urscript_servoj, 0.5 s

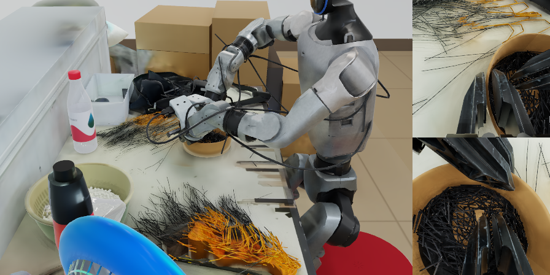R joints -48 -64 66 -6 67 29 3, 296 -133 25, 41 41 -81, 70 -71 0, 4. L joints -57 9 -45 31 -30 39 -26, 334 -114 40, 24 -75 -62, -90 -41 15, 6. Camera 367 914 612, -8 -87 -49, -100 9 0
servoj([-0.8297, -1.1202, 1.1433, -0.1036, 1.1763, 0.5086, 0.0587]) # right
rq_move(243) # right
servoj([-1.0018, 0.1573, -0.7828, 0.5420, -0.5224, 0.6850, -0.4599]) # left
rq_move(236) # left

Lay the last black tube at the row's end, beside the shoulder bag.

servoj([-0.8159, -1.1141, 1.1510, -0.1004, 1.1686, 0.4990, 0.0498]) # right
rq_move(246) # right
rq_move(242) # left
